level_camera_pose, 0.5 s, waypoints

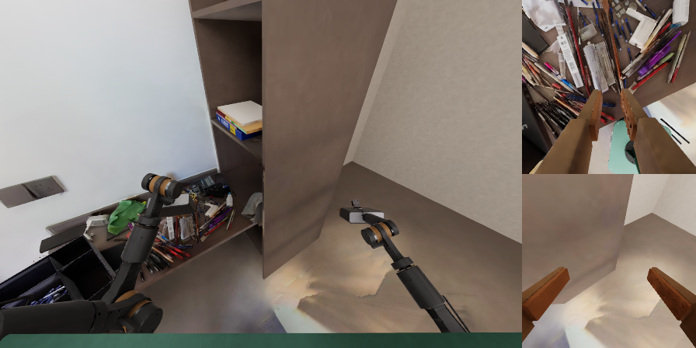R 422 658 580, 0 59 81, 100 0 -1, 72. L -334 586 488, -6 94 34, 99 0 16, 16. Base. Camera 747, 0 60 80, 100 1 0
R605665395500559581600500499072 L416646372494594534599500516016 B500500500

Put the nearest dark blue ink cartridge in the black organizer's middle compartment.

L416646372494594534599500516014 B522493478
